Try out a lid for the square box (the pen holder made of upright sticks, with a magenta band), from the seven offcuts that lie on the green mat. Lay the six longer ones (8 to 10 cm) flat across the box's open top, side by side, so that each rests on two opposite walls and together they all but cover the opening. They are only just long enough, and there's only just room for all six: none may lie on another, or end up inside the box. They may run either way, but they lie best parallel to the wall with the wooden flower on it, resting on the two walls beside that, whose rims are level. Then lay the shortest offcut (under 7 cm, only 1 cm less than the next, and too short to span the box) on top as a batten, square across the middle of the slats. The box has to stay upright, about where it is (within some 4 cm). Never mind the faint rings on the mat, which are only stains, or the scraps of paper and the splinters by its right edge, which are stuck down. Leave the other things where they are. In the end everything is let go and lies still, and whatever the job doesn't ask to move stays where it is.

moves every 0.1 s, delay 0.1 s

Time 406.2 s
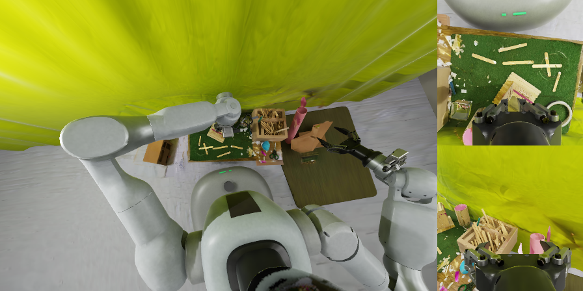C580 R622658294460557572586497551097e639628153 L507692299503600505400503500018e430579263

L505507468499535500500e488515499
L508509467498535500500
L508510470498535500500
L507513471498534500500
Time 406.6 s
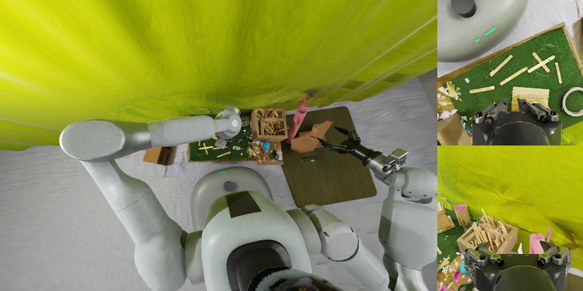C580 R622658294460557572586497551097e639628153 L509696287504600502413502549018e429581263

L506515472499533500500
L506518474499531500500
L501521476499530502500e543455502
L497526481499526503500e535477505
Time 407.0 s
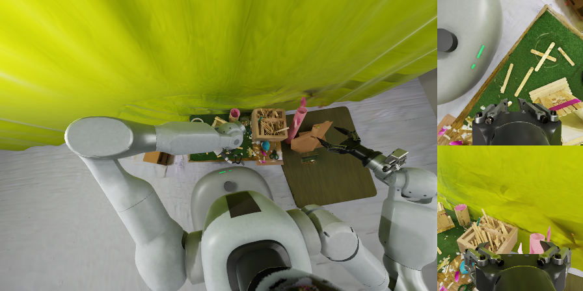C580 R622658294460557572586497551097e639628153 L512703277505600499444504583018e435578265

L497529485500523502500
L499532490500515501500
L500534490498508501500e521511511
L501530497499503500500e523505509
